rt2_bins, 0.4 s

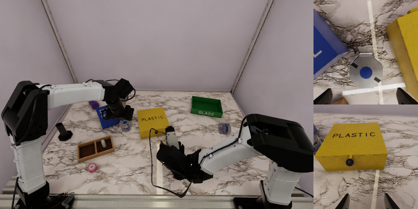R 241 -54 73, 91 20 -36, 21 -98 -2, 46. L 371 170 93, 33 -5 -94, -13 -99 0, 83. Camera -163 4 643, 76 -1 -65, 0 -100 2

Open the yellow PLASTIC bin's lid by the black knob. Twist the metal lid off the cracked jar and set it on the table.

0 135 138 123 126 122 130 132 128 129 128 129 128 129 33
